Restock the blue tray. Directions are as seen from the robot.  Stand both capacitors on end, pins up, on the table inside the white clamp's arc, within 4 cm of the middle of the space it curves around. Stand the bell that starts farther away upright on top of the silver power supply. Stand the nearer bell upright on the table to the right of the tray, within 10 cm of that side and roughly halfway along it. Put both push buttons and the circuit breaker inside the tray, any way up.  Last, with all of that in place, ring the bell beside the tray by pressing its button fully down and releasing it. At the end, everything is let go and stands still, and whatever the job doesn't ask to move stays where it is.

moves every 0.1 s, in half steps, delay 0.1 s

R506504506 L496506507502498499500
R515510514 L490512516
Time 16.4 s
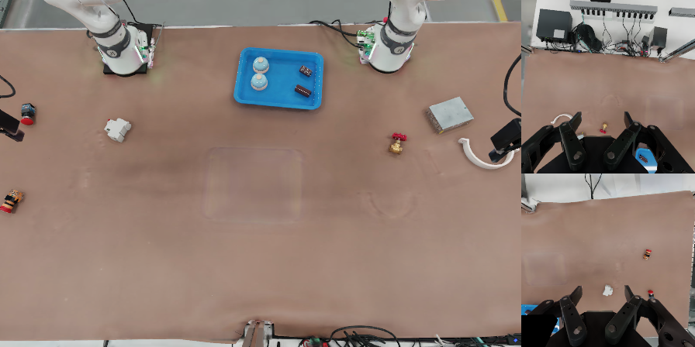C570 R357649330501600502400501504083e358592448 L618642312498598480400497493083e621594444

R535522533502498499500 L476528539506492498500
R553532551502496499500 L464540561508488498500
R578544577502494499500 L446556592511482496500
R595552599500494500500 L440564617513480496500
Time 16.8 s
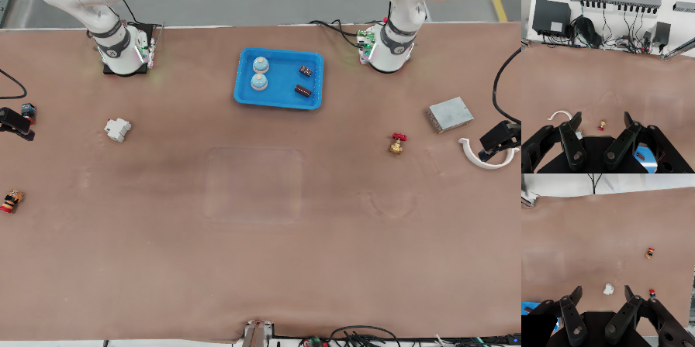C570 R361653333501600504400501502083e358592450 L615647316498599485401496490083e621593446

R607560616501494502500 L435572635513476496500
R610564627501494502500 L435576643513476496500
R609566630500494500500 L438580647513474496495
R604568629500494500500 L438584647511474496495
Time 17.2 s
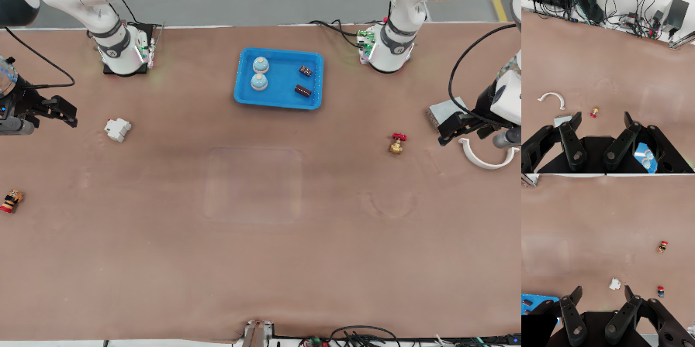C570 R377663347499600507400500497083e360590460 L603659332499600495402497479083e619591455

R603570625501494498500 L437584643512474498495
R605570623501496498500 L433584642511474503500
R606570620501496498500 L428584641512474507500
R605568618501496498500 L428582641511472507500
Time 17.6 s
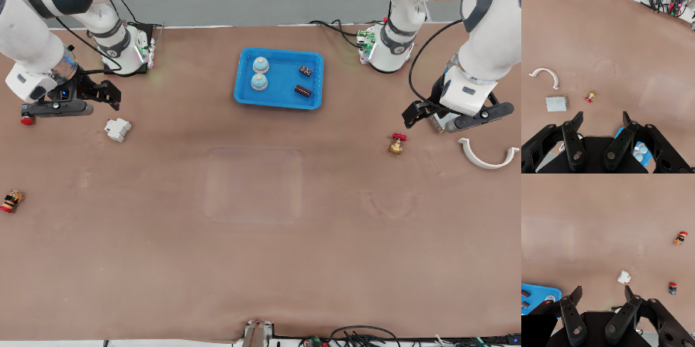C570 R394674364498600510400499491083e360589471 L593672352500600504406502467079e618589466

R605568618501494498500 L428582639511472509500
R603566617501494498500 L428582639509472510500
R603566617501496498500 L427582637509472510500
R602566615502496499500 L429580637509472510500
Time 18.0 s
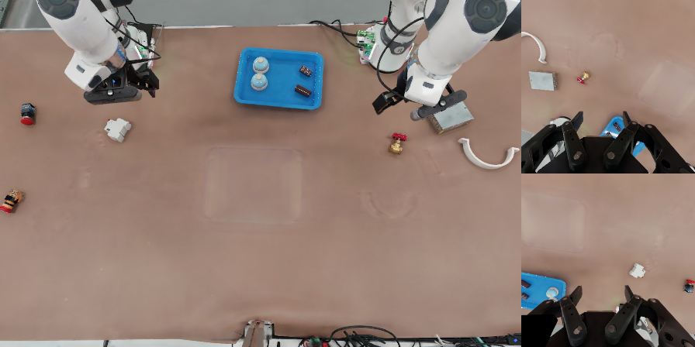C570 R412685381498599512401499486083e361590477 L581686372495599513411502455079e618589474

R602566613502496499500 L425580632509470510494
R603566613502496499500 L422582626509470510494
R603566611501496498500 L414582616508470512494
R606566608504496499500 L407584608508470512500
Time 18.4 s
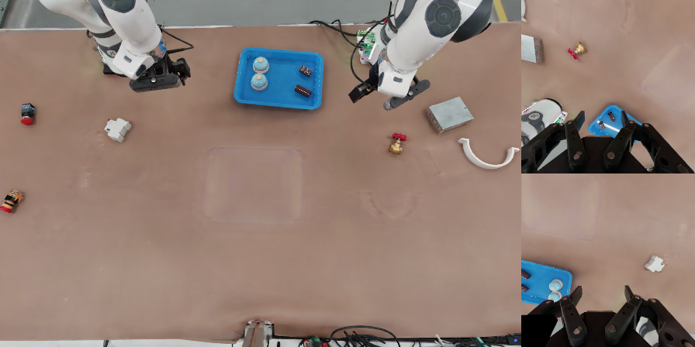C570 R428696398496599514402499482083e362590479 L569699390488597520417502444072e618590481

R607570605504494499500 L400584597510470512500
R611574604506494498500 L396584590510470512500
R613576603508494498500 L396584590510472512500
R613578603508496500500 L396586592512472511500
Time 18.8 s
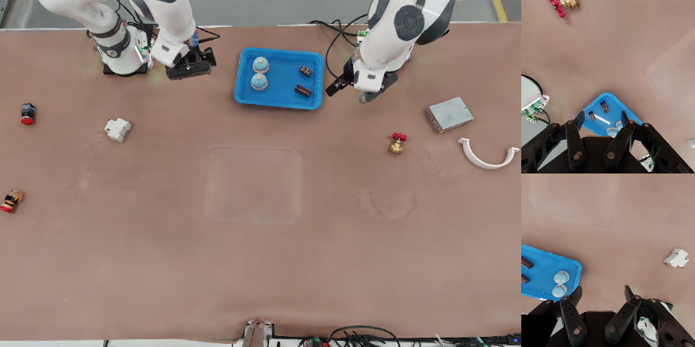C570 R444706415496599514403499476083e365590478 L553712406479595523426500433072e617590482

R616578605508496500500 L411586605512474511500
R620574604510496499500 L422586616512474511500
R623572602511494501500 L443582628510474512495
R622572599509494501500 L459580638509474510495
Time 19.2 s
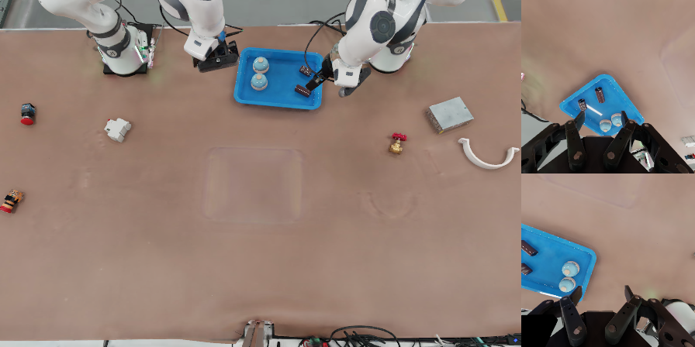C570 R459718432495598517404500472083e372591469 L538724422469591527435500424072e615590479

R624574598507494502500 L476574635507478508494
R627578599507494502500 L489568629505482509500
R621574595509494501500 L497560607502486508500
R616572592509494503500 L501552592502490506500
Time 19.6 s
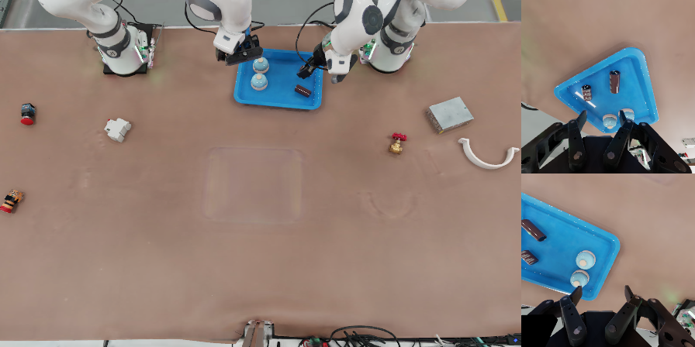C570 R476728447493598519405500468083e384595457 L533735443460588527445501417066e613590478

R603562575507496502500 L504536555499494504500
R590552562505496503500 L504522526
R563534535 L504512505
R539518511 L504506499
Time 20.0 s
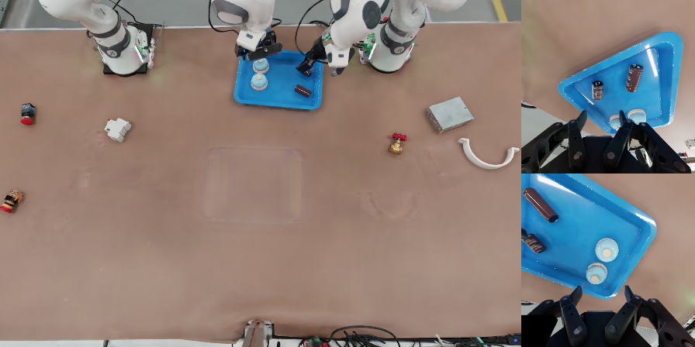C570 R489737461492597523407500464083e397603447 L533740453458586527448501415066e611590477

R520506496 L501504498
R509498489
R505496490
R504496493
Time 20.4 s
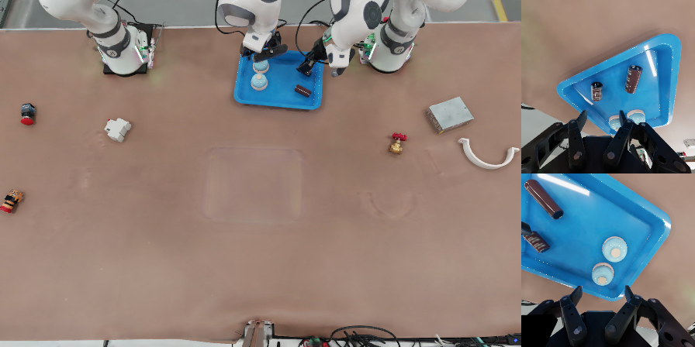C570 R492739462492597524407501464083e400606445 L533740452457586526448500414066e611590477

R503496495
hold
hold
hold
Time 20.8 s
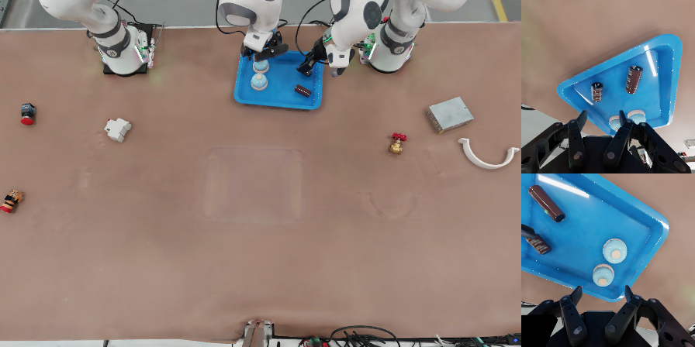C570 R493739461492597522407500465083e400606445 L533741452457587526448500415066e611590477

hold
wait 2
L504504501502502499500
L507508502502504501500
L516518504504510505494
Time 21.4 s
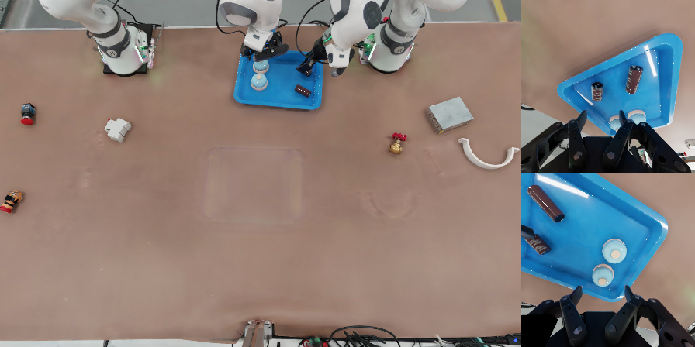C570 R493739461491597522407500465083e401606445 L533741453457587526448499415066e610590476

L525528505507516508494
L528538504509518510491
L528544504514516510500
R501508502 L519546500513512509500
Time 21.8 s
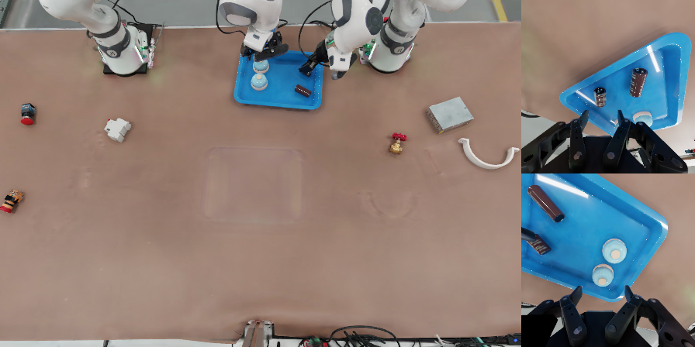C570 R493739461491597522407500465083e401606446 L536745454457586529441498419058e608590472

R501516504 L511544501511508507500
R505536509 L498538499509504508500
R509556514 L489532497508500506500
R514574517 L485526492506498505500
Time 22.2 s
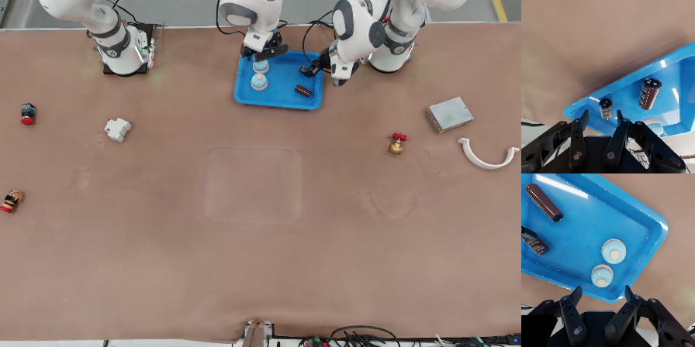C570 R492740461490597521407499464083e402607445 L540751455457584535437500423056e602592463

R518586518 L486520490
R519580515 L490512486
R518570511 L491506486
R516550505 L491502484
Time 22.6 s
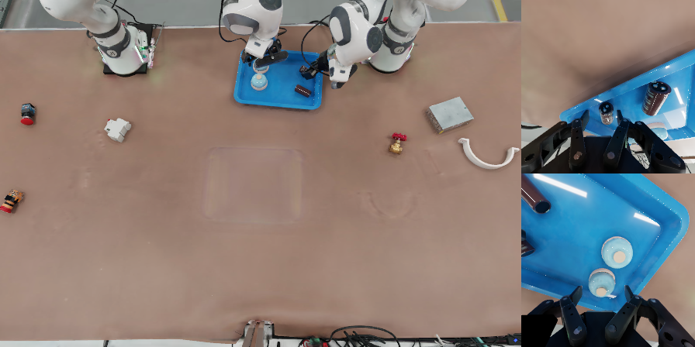C570 R493751463490597521407498464083e407612443 L539754456457583536437501423056e599593457

R514534504 L493500483
R513518502 L493498483
R511510503 L493498483
R511506503 L494498487501498504460
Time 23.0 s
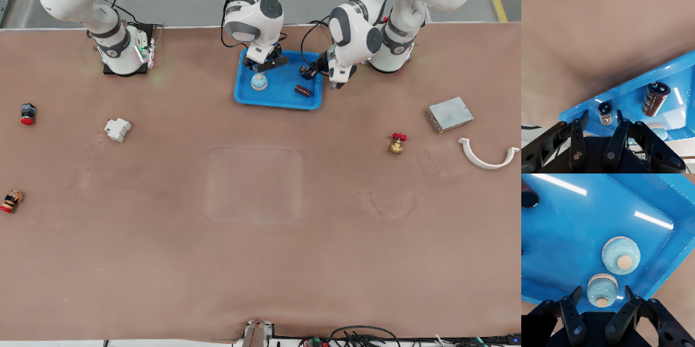C570 R493756463489597522407498464083e410615442 L539754455457583536437500422056e598594456

R509506503 L496500493501500504460
R509506503 L496500501502500501460
R509506503 L497500505502500501461
R507506502501502498460 L497498505502500501470
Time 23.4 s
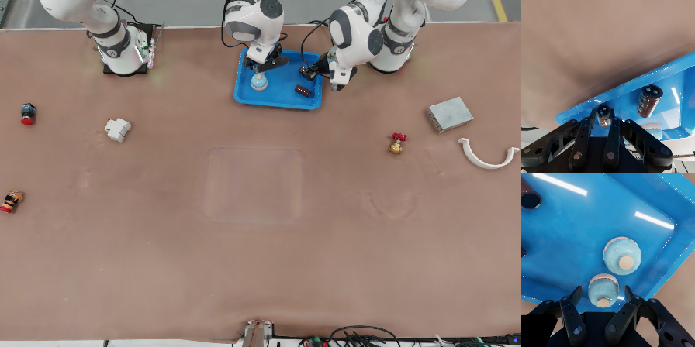C570 R494756463490597522407499464083e410615442 L539755453456583535438500422030e598594455

R503506503501502498460 L497496505502500501470
R501504502501500498460 L499490504500500500470
R500502500502500499460 L502486501
R498496501502500499460 L507462502497500497490
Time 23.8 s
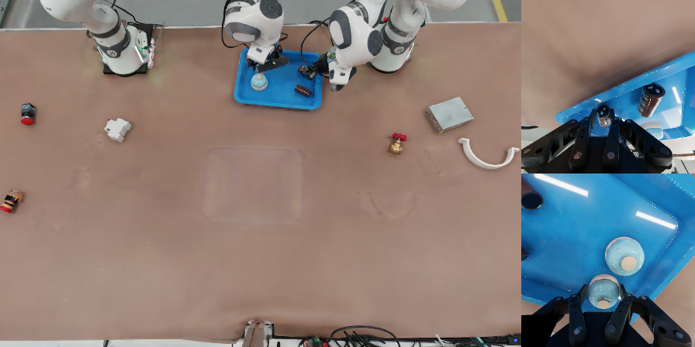C570 R495756464491597522406499465064e410616442 L538755454455582536438500422029e598594456

R496490501502500499460 L511440501496500495490
R492466500502500499460 L515412487493500490490
R490444501 L522392477488498487490
R479416498502494499490 L528392448480494481490
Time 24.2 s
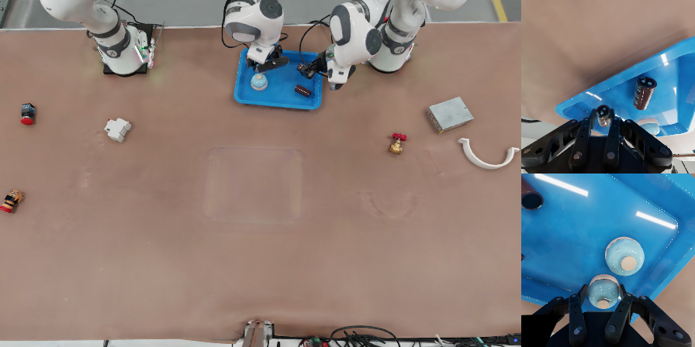C570 R495756463491597522406500465064e410615442 L536749452457582537437502422029e602592461

R466394498500490500490 L532400425477490478490
R441394491501478502490 L536424391475486474490
R419404487501466502490 L538446363475482472490
R392434481501452504490 L546466342478478469490
